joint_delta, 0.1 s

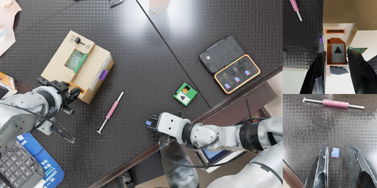R joints -31 -70 92 -16 43 -23 -15, 191 -88 24, 53 66 -53, 78 -62 1, 22. L joints -91 61 -75 -3 87 -59 -1, 330 67 137, 35 -40 -85, 77 64 1, 25. Camera 142 -47 720, 19 -6 -98, -35 -94 -1

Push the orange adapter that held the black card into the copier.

R500501503500500501502501 L504498499500500503494475
